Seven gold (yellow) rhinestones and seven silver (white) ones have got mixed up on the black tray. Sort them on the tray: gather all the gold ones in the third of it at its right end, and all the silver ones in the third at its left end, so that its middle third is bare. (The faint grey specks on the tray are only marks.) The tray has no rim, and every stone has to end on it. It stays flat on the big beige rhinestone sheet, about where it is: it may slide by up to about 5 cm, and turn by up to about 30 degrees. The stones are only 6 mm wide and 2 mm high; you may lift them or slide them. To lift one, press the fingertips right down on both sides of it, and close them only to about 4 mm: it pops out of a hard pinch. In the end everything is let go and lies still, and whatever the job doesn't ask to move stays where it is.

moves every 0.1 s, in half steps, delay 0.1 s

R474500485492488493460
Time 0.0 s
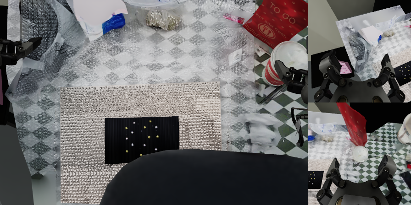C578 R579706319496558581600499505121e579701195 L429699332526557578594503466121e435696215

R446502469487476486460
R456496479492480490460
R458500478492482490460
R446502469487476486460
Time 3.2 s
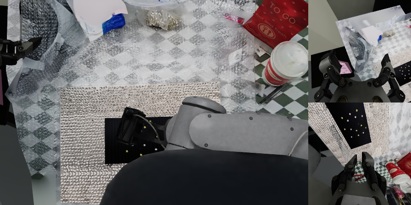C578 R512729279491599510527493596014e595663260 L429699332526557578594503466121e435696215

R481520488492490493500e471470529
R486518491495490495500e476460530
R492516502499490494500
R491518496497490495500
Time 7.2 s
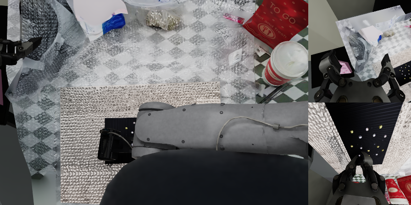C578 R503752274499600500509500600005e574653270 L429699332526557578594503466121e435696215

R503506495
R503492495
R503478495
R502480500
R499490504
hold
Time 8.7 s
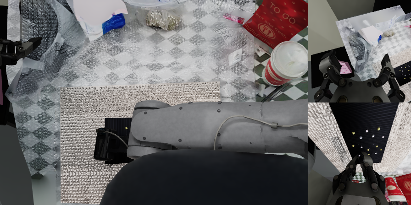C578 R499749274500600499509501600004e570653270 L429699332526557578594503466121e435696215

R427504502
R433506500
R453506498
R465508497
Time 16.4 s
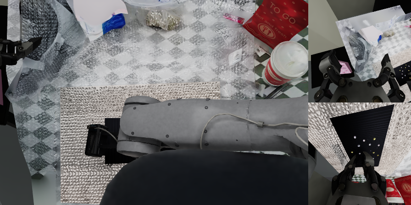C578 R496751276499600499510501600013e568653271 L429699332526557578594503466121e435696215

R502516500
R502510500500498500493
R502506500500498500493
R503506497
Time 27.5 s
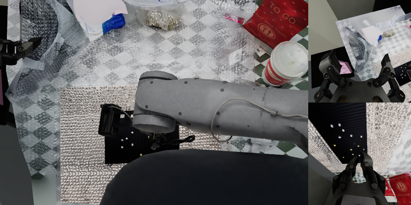C578 R501749287499600498509502600005e569651271 L429699332526557578594503466121e435696215

R432498498
R421502497
R421506497
R438510495
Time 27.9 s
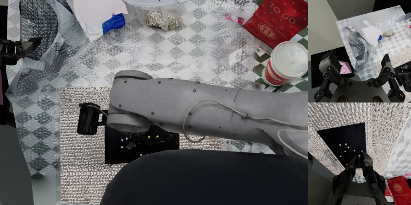C578 R490750288499600499509501600005e560652270 L429699332526557578594503466121e435696215

R454512494
R477512497
R491510498
R500506500502500500509
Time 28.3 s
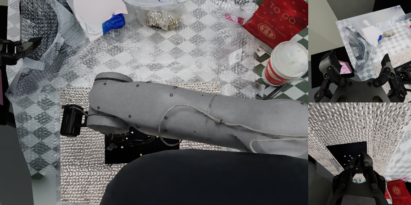C578 R482751287499600498509502600005e551655268 L429699332526557578594503466121e435696215

R500502500502500500509
R500494502500500500506
R505486503
R525488503
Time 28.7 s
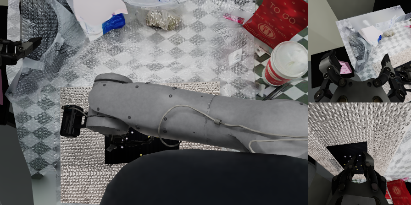C578 R482751287499600498509502600013e552655268 L429699332526557578594503466121e435696215

R539494502e545502509
R544498505e547504508
R525498501
R520498500
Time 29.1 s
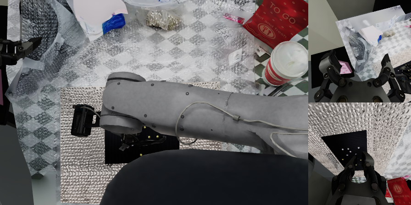C578 R489750287499600498509502600013e559654269 L429699332526557578594503466121e435696215

R521498502
R521498504
R517498504
R517500502
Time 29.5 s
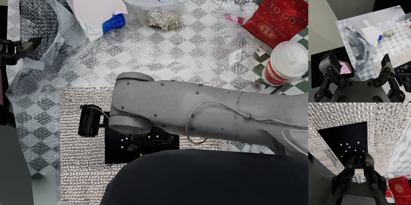C578 R492750286499600498509502600013e563654270 L429699332526557578594503466121e435696215

R517500502
R515500503
R515500503
R511500502e503486505
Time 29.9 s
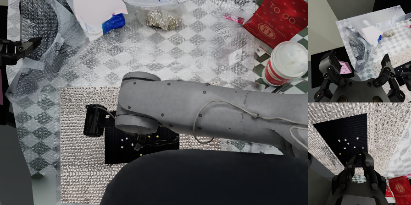C578 R495750287499600498509502600013e565653270 L429699332526557578594503466121e435696215

R505500503e499486504
R501498504
hold
hold
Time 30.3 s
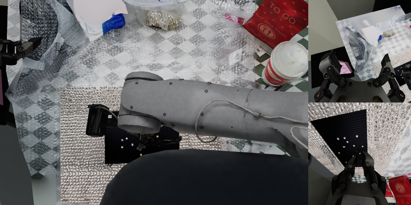C578 R496750287499600498509502600013e565652271 L429699332526557578594503466121e435696215

hold
R500506500
R500512500
R500516500
R500514500
R500508498500500500493
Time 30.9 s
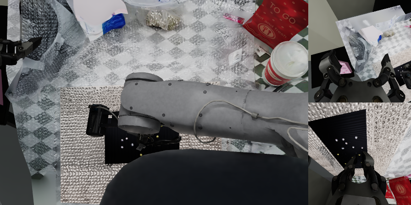C578 R496752287499600499509502600013e565652271 L429699332526557578594503466121e435696215

R500506498500500500493
R501506496
R501504496
R501504496
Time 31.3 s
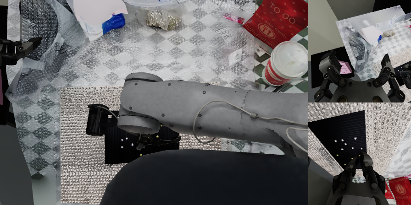C578 R496752287499600499510501600004e565653270 L429699332526557578594503466121e435696215

R501504496
R501492496
R501478496
R500480500
R499488504
R500496502
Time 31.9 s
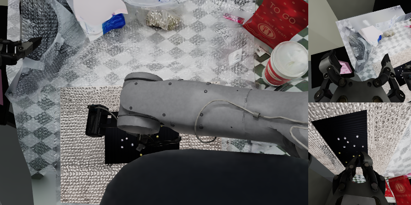C578 R496750287499600498509502600004e566651271 L429699332526557578594503466121e435696215

hold
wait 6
R511500494
R522498487
R538502477
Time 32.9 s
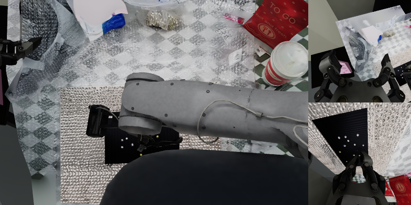C578 R497749286499600498510502600004e567651271 L429699332526557578594503466121e435696215

R547508471
R545512472
R536514478
R518514490
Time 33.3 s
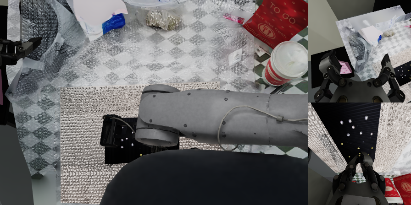C578 R505750281499600499510502600004e574651271 L429699332526557578594503466121e435696215

R507514496
R502508500500498500509
R502504500500498500509
R500494500500500500507
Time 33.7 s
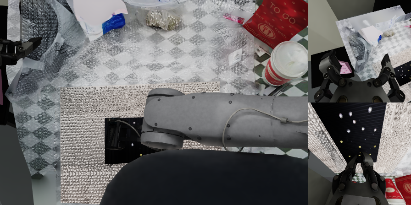C578 R506752280499600499509502600009e576651271 L429699332526557578594503466121e435696215

R498488500
R486488503
R478494503
R476498503
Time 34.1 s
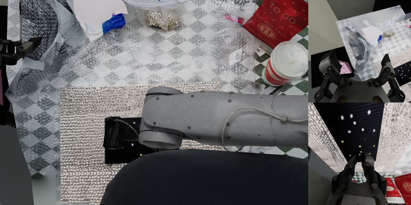C578 R504750280499600499509501600013e575651271 L429699332526557578594503466121e435696215

R480502500
R484502499
R484500499
R484500501
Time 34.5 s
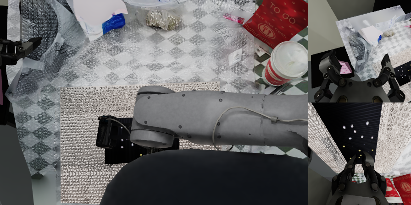C578 R501750281499600499510501600013e572651271 L429699332526557578594503466121e435696215

R484500501
R490502500
R494502499
R498502498
